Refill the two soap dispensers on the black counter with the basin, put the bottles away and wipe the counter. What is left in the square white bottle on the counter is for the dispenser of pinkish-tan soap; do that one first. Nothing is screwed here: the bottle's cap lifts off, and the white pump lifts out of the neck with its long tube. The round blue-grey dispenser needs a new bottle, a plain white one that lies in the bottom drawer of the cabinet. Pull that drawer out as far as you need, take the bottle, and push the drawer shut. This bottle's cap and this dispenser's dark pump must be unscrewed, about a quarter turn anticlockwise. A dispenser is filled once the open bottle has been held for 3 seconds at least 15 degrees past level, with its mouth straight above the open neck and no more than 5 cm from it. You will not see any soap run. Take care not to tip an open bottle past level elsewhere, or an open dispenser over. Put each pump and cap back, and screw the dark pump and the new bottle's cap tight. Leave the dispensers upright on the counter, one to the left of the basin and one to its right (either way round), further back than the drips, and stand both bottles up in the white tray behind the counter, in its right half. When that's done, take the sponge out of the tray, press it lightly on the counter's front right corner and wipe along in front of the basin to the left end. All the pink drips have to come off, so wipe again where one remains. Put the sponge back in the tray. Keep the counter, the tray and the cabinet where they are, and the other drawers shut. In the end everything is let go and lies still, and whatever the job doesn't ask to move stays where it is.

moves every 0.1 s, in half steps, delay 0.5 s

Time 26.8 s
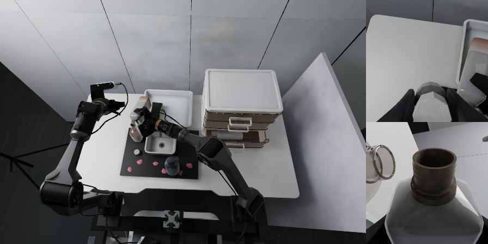C563 R434725375418526551487405527067 L412690368491580559599500515032

R494470502504500508490
R496478500502500506490
R498484502
R500486500
R500488500
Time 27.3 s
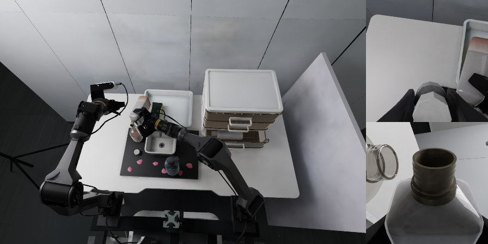C563 R433725375418526551485404524067 L412690368491580559599500515032

R500490500
R500492502
R500494500
R500496500
hold
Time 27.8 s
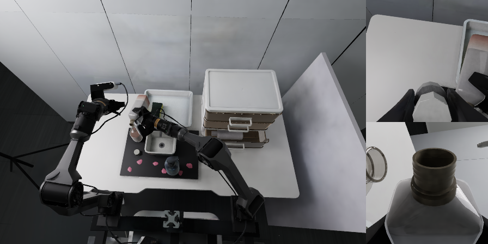C563 R433723376417524551486404523067 L412690368491580559599500515032

hold
hold
hold
R500498500508500497490
R502494500518500495490
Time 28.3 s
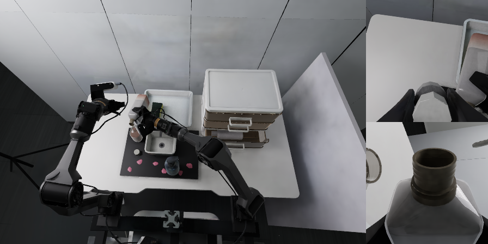C563 R433722376417523551487403523067 L412690368491580559599500515032

R502490500530502492490
R500488496537502490490
R500490494541502489490
R499492492543502487490
R501490492545502487490
R501490492545502487490
R499490490541502487490
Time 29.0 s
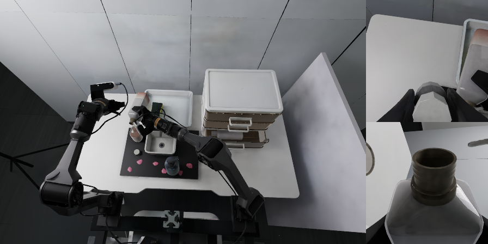C563 R433720377418519554486402513067 L412690368491580559599500515032

R499492488539502489490
R499498488531500490490
R499502490525500490490
R499510492514500493490
R500514494506500496490
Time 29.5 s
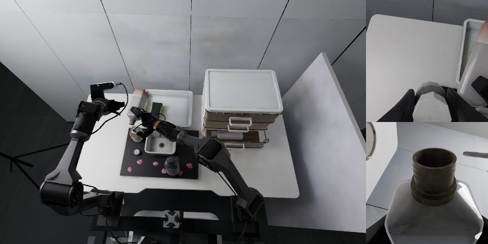C563 R433716376419508558479404484067 L412690368491580559599500515032

R498518494
R498520494
R498520494
R500520494
R500518494
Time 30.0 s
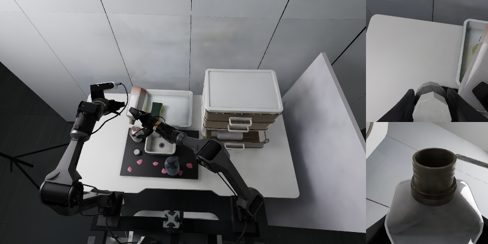C563 R433713375420500559475410466067 L412690368491580559599500515032

R500516496
R498512498
R500508500
hold
hold
hold
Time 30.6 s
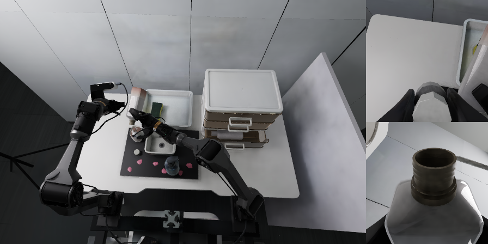C563 R433713375419500559474410465067 L412690368491580559599500515032

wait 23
R500504502490498503490
R500510504480498505490
R498516506466498506490
R501524510456498507490
R501522512450498507490
R503516512450500509490
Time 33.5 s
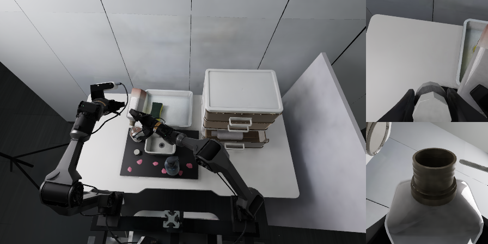C563 R432715374419501559474410466067 L412690368491580559599501515032

R501512510451500511490
R500508506451500511490
R500502504453500511490
R502498504453502511490
R512478497453506515490 L516514493496508500490
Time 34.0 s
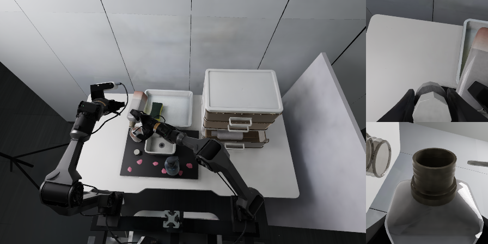C563 R432720374418511556480403490067 L412690368491580559599501515032

R522458493455512517490 L531528486490518501490
R545444485461514517490 L549542479484526499490
R565444482465514512490 L560552472480532497490
R571456481471512510490 L560552472480530497490
R579466485474512508490 L556550472482528497490
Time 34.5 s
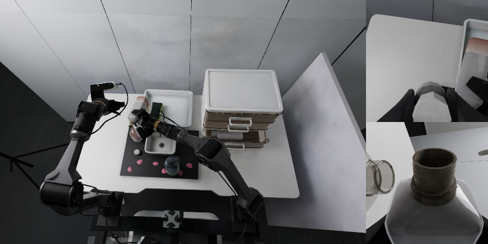C563 R432724373417524550488404525067 L412690368491580559599501515032

R583472487478512505490 L554548474482526497490
R587470484480512507490 L554548472482526497490
R561474490488508505490 L541536477486518497490
R561474488488508507490 L533530480488516499490
R569474484485510509490 L529526482490514499490
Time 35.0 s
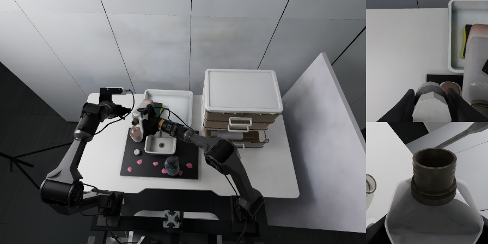C563 R441714369418527550501413549067 L419696365499585553600503498032

R581476479483512509490 L531528482490514497490
R585480475479512511490 L525524484490510497490
R584486471477512513490 L517518487492506497490
R576492469477512513490 L511512489494502496490
R574502465475512514490 L509508491
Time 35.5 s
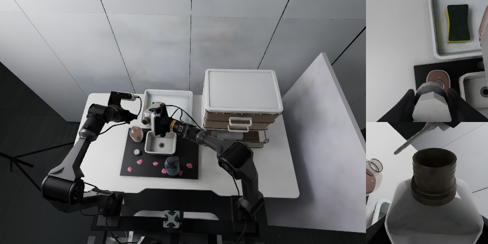C563 R455710365420531552508420560067 L426702362506589546599502484032

R574508461471514516490 L509508491
R562508464475512516490 L509508491
R560512462473512518490 L508506494
R561516458469512518490 L506506496
R550512467475510516490 L502504498
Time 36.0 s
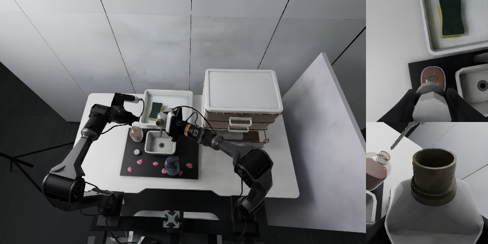C563 R472708359422533554520432571067 L429705361508590542598501479032

R548520463471512518490
R547526457469512520490
R549534453465514524490
R543534459465514524490
R532524472473512520490
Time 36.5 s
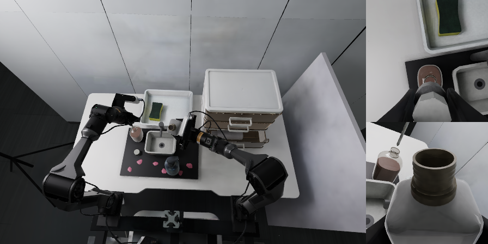C563 R485710350423535554534451580067 L430705360509591541598500479032

R525518478477510517490
R521516483481510515490
R519516485483510515490
R517514489487508511490
R516512493489508509490
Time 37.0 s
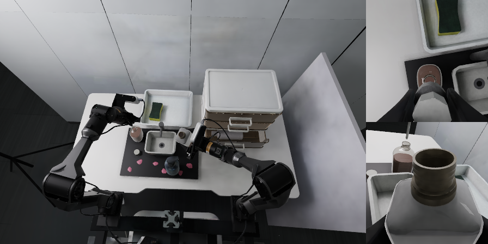C563 R493717341422536551545475586067 L430705360509591541598499479032

R514514495488506507490
R514516493488506507490
R514518493488506507490
R511520491488506507490
R510518497490506503490
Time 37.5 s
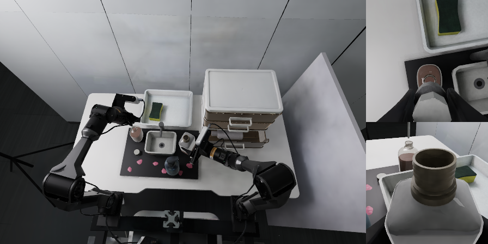C563 R497720336421535550550490586067 L430705360509591541598499479032

R508514501494504500490
R506510504
R506510504
R504510504
R504512504
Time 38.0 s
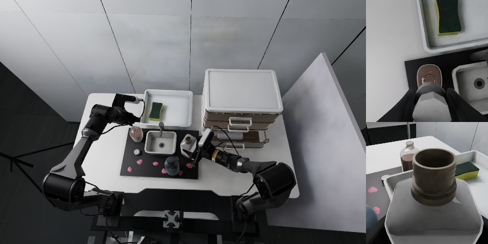C563 R498721334420533550552497585067 L430705360509591541598499479032

R504510502
R504508502
R502504502
hold
hold
hold
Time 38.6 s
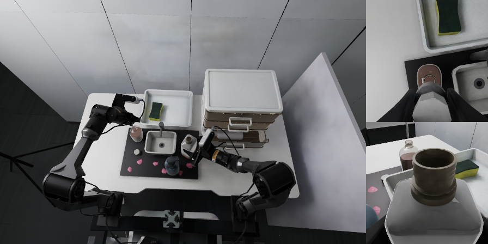C563 R499722334420534550553499585067 L430705360509591541598499479032

hold
R500514502 L502510500
R500528502 L502522500502502500490
R502534502 L502530500
R502530502 L504532506
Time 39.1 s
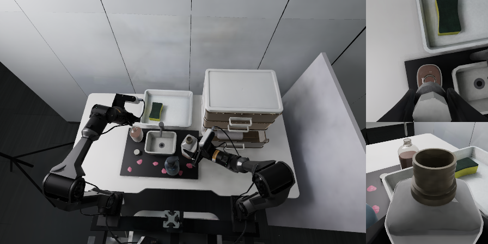C563 R499722334421534551554499584067 L430705360509591541598499479032

R500522502 L504540508
R498518502 L504550506
R500510500 L504558508
L504560508
R502504498 L504558508
R500504498 L504550508
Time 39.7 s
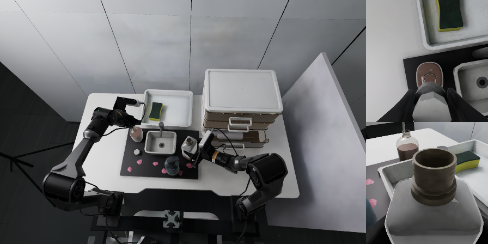C563 R499728334421535550554499584067 L430711359509591540598499478032

R500504498 L504534508
R500504498 L505526510
R500504498 L503524508
R500504498 L502518506
L502516504
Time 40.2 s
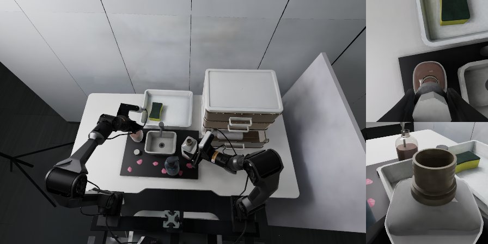C563 R499729335421534551554499584067 L430723358509591539598499478032

L502514504
L502514504
L502518504
L502518504
L502518502
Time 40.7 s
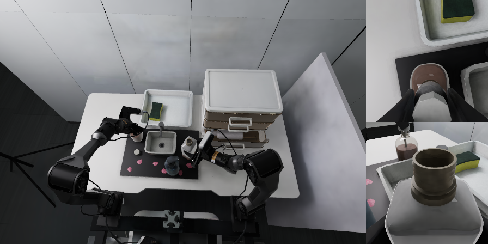C563 R499729335421534551554499584067 L430729359510591540598499478032

L502510504
L502508502
L502502502
hold
hold
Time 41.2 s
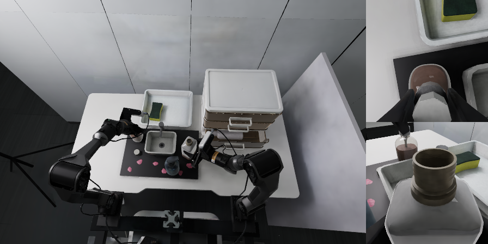C563 R499729335421534551554499584067 L430732359510591540598499478032

hold
hold
hold
hold
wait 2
L500502498500500500528
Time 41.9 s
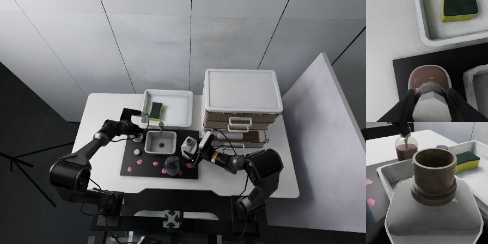C563 R499729335421534551554499584067 L430733359510591541598499478032

L500502498498500502528
L500502500500500500519
L500496504
L498494504
L498496504
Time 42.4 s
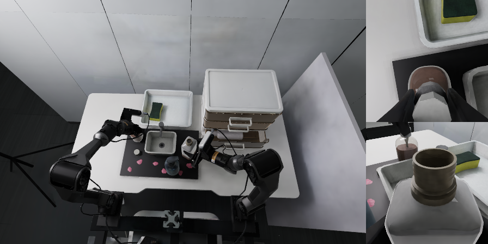C563 R499729335421534551554499584067 L430733360510590542598499478036

L498496504
L496474494
L495454484
L492436472
L492428468
L497436452508502501500
L506446439516506503500
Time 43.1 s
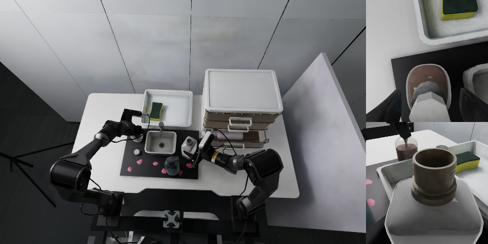C563 R499729335421534551554499584067 L430734359510591541598499478058

L504488434528512506500
L496528434535516508500
L493558448536522506500
L498566464536526504500
L503542484526520500500
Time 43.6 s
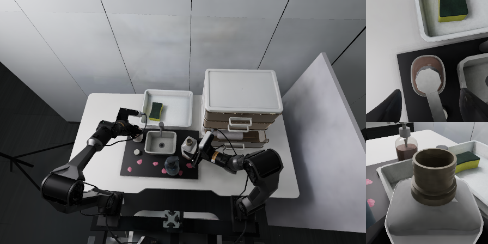C563 R499729335421534551554499584067 L430722354510589544597500477058

L507538486522524497500
L507542486518528493500
L501548480514532493500
L503538482508528496500
L505538480502530494500
